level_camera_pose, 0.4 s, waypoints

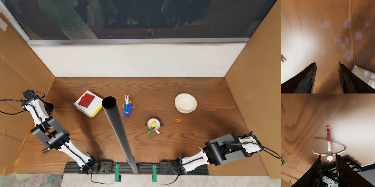R 454 933 185, -35 93 12, 55 31 -78, 24. L -626 848 402, -26 95 15, 18 -10 98, 33. Camera 1017, -1 83 55, 100 1 0
R614733296465593512555531422024 L344712350474595515518490598033

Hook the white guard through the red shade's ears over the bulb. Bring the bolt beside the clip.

L332720322490599502471495596034
